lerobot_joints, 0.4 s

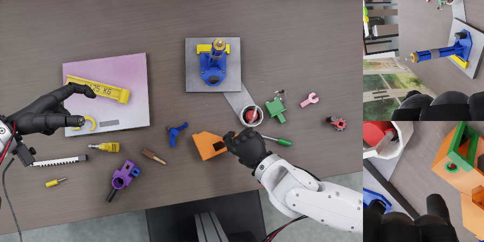R joints -72 -32 25 -123 -66 20 30, 340 -119 84, -7 25 -97, -97 -25 1, 53, tips -4 -108 201, 3 -179 198, -3 -123 118, 10 -123 107, 23 -120 99. L joints 34 -16 -35 -87 -51 11 -54, 450 239 387, -28 -96 -6, 66 -15 -74, 74, tips -51 97 200, -42 187 201, -27 122 116, -12 121 111, 6 120 104. Camera 347 50 1167, 8 -1 -100, -16 -99 0
{"right_j1.pos": -72.4, "right_j2.pos": -32.3, "right_j3.pos": 25.0, "right_j4.pos": -122.9, "right_j5.pos": -65.8, "right_j6.pos": 19.7, "right_j7.pos": 30.0, "right_grip.pos": 57, "right_thumb_x.pos": -4.3, "right_thumb_y.pos": -108.1, "right_thumb_z.pos": 201.2, "right_index_x.pos": 3.4, "right_index_y.pos": -178.7, "right_index_z.pos": 197.6, "right_middle_x.pos": -2.5, "right_middle_y.pos": -122.6, "right_middle_z.pos": 118.2, "right_ring_x.pos": 10.1, "right_ring_y.pos": -123.0, "right_ring_z.pos": 107.3, "right_little_x.pos": 23.5, "right_little_y.pos": -120.3, "right_little_z.pos": 99.0, "left_j1.pos": 33.8, "left_j2.pos": -16.2, "left_j3.pos": -34.8, "left_j4.pos": -87.5, "left_j5.pos": -50.6, "left_j6.pos": 10.6, "left_j7.pos": -54.3, "left_grip.pos": 81, "left_thumb_x.pos": -50.5, "left_thumb_y.pos": 97.1, "left_thumb_z.pos": 199.9, "left_index_x.pos": -41.7, "left_index_y.pos": 186.8, "left_index_z.pos": 200.9, "left_middle_x.pos": -27.4, "left_middle_y.pos": 122.3, "left_middle_z.pos": 116.5, "left_ring_x.pos": -11.8, "left_ring_y.pos": 120.6, "left_ring_z.pos": 111.4, "left_little_x.pos": 6.1, "left_little_y.pos": 119.5, "left_little_z.pos": 103.6}

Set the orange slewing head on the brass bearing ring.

{"right_j1.pos": -72.1, "right_j2.pos": -33.8, "right_j3.pos": 24.7, "right_j4.pos": -120.8, "right_j5.pos": -66.1, "right_j6.pos": 18.8, "right_j7.pos": 29.6, "right_grip.pos": 48, "right_thumb_x.pos": -2.3, "right_thumb_y.pos": -109.9, "right_thumb_z.pos": 200.7, "right_index_x.pos": 4.3, "right_index_y.pos": -177.5, "right_index_z.pos": 197.3, "right_middle_x.pos": -2.5, "right_middle_y.pos": -122.6, "right_middle_z.pos": 118.2, "right_ring_x.pos": 10.1, "right_ring_y.pos": -123.0, "right_ring_z.pos": 107.3, "right_little_x.pos": 23.5, "right_little_y.pos": -120.3, "right_little_z.pos": 99.1, "left_j1.pos": 33.8, "left_j2.pos": -16.2, "left_j3.pos": -34.8, "left_j4.pos": -87.5, "left_j5.pos": -50.6, "left_j6.pos": 10.6, "left_j7.pos": -54.3, "left_grip.pos": 82, "left_thumb_x.pos": -50.2, "left_thumb_y.pos": 97.3, "left_thumb_z.pos": 199.9, "left_index_x.pos": -41.2, "left_index_y.pos": 186.2, "left_index_z.pos": 200.9, "left_middle_x.pos": -27.5, "left_middle_y.pos": 122.3, "left_middle_z.pos": 116.4, "left_ring_x.pos": -11.8, "left_ring_y.pos": 120.6, "left_ring_z.pos": 111.4, "left_little_x.pos": 6.1, "left_little_y.pos": 119.5, "left_little_z.pos": 103.6}
